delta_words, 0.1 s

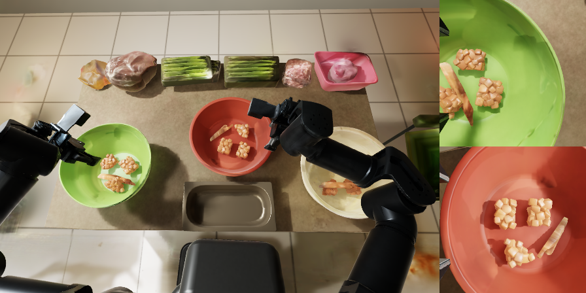R 160 767 336, -21 98 6, 28 0 96, 79. L -456 750 274, 14 97 18, 78 0 -62, 79. Camera 947, -2 93 37, 100 2 0

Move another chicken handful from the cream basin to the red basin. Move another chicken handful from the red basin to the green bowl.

R right 7 up 4 near 1 open 1 L right 0 open 1
